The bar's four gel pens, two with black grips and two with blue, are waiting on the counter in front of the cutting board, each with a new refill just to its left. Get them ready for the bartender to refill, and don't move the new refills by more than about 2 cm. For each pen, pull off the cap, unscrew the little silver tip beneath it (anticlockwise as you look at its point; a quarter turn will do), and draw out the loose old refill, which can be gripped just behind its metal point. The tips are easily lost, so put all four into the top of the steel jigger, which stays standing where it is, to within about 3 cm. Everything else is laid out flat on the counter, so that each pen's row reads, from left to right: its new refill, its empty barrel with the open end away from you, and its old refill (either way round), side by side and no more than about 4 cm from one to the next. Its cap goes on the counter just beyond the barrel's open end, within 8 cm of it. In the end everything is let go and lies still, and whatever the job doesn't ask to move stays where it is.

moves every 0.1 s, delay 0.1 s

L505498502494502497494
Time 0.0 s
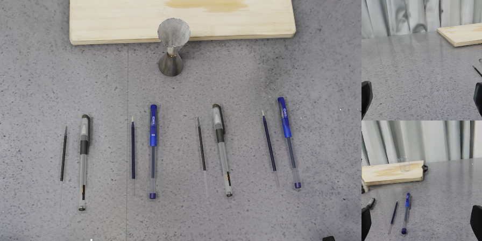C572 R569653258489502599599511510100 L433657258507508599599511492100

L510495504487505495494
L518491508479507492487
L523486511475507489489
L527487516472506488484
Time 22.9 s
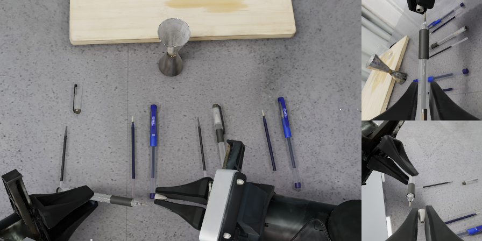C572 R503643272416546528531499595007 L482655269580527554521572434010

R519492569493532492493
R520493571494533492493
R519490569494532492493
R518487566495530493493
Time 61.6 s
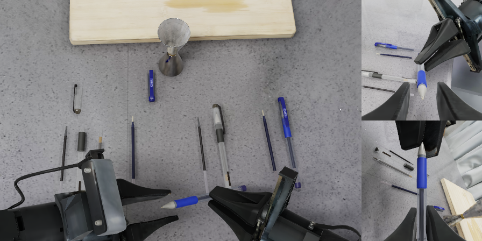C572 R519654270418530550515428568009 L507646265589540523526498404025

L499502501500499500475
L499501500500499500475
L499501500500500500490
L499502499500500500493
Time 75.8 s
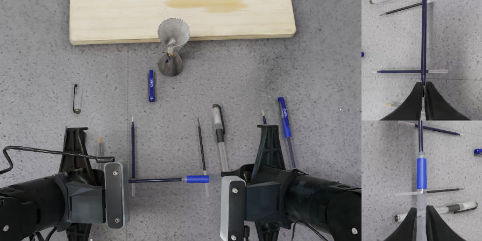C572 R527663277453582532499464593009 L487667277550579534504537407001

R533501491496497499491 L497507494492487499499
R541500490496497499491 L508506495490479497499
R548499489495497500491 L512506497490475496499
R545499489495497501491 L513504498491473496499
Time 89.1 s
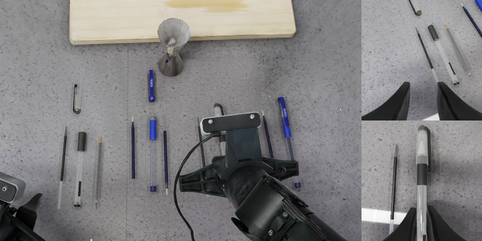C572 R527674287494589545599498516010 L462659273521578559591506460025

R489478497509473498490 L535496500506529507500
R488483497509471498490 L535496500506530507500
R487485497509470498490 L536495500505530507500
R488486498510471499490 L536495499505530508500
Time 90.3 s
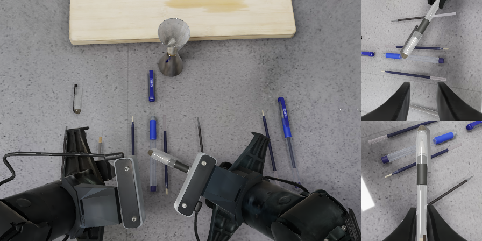C572 R518668278463585537537477590010 L492659275546581537511535407025

R490487495509472499490 L510496490499507500500
R491486496508476499490 L505496489498502498500
R491486497507479500490 L504495489497501498500
R492486500505489502490 L503495490497501498500
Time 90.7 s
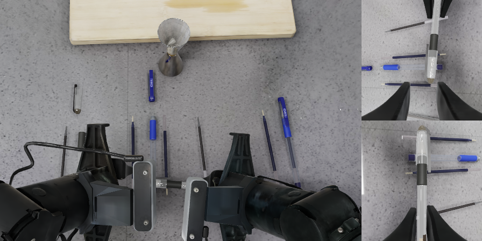C572 R517667275457585529500468595010 L494660275546582533501537407025

R494487503503496504490 L503495490497501498500
R495488504501501505490 L503496492
R495488504501503505490 L502495495
R495489504500503505490 L501496497
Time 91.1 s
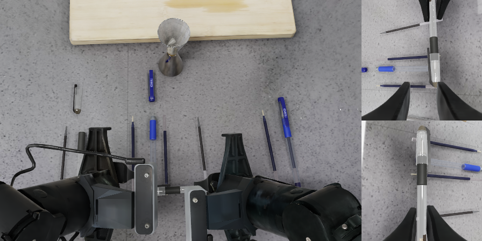C572 R517667275456585527493466594010 L495659273547583531501534406025

R495489504500503505490 L500497498
R496491504500503505490
R497494502500502503490
R498496501
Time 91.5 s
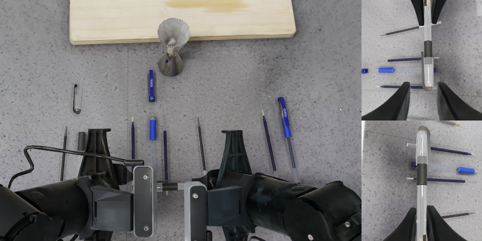C572 R516665275454584528496467594010 L495658273548582531501534406025

R499497501
hold
hold
hold
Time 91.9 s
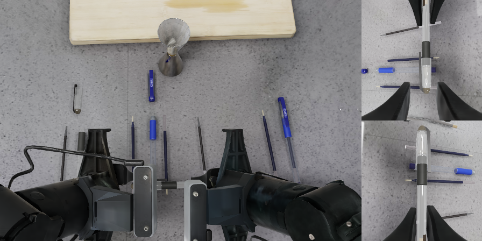C572 R515664276453584528497466594010 L495658273548582531501534406025

hold
L503507502501499499500
L506513504
L508519506
L508523507
L505522506
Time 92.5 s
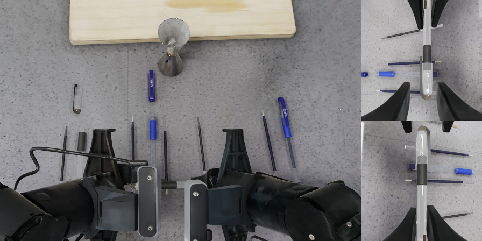C572 R515664276453584528497466594010 L497661274549581532502536407025

L502519505
L501513503
L500509502
L499507502
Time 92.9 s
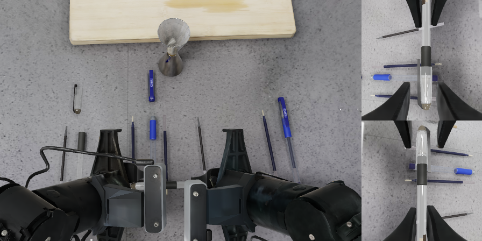C572 R515664276453584528497466594010 L498664275549581532502536407025

L499507501
L499507501
L499506501
L499503501499499500475
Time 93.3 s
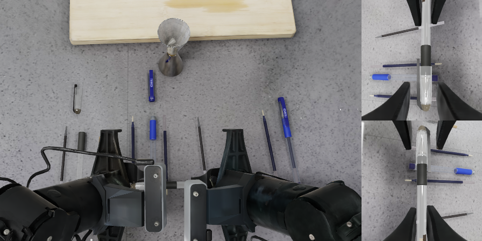C572 R515664276453584528497466594010 L498666275549581532502535407025

L499501500499499500475
L499500500500500500486
L499500500500500500486
L500500500500500500486
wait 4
R505500500 L494501500
R511500500 L488501500
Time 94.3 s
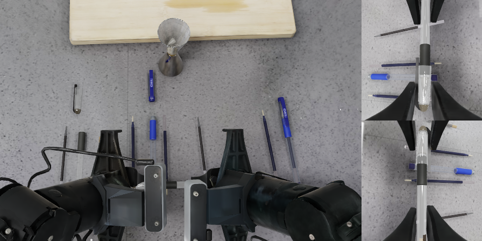C572 R515664276453584528497466594010 L498666275549581532502535406015

R515501500 L484501500
R518502499 L480503499
R516502498506501498490 L479500511
R510501497512502496490 L482493523498500501490
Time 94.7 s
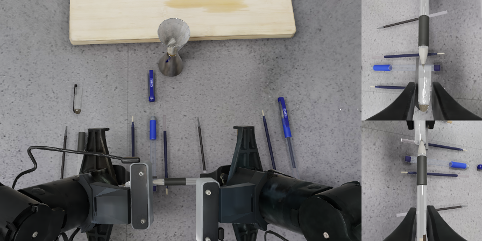C572 R519663276453582531498464593010 L494667276549581532503536407015

R507499497521502496490 L490486537498498499490
R506497499527502497490 L497484547498496497490
R505495499530500501490 L504488537496487494490
R503492499530498505490 L509492523493480492490
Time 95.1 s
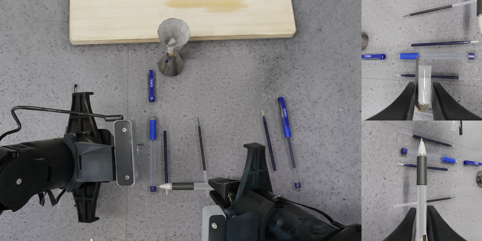C572 R521662274455575549498444583010 L490664289548581534508534406015

R502490497528495511490 L515494515491474490490
R501488495526494515490 L520493516492472489490
R502485499522494516490 L524491517493471489490
R499488497513492515490 L517490513496481492490
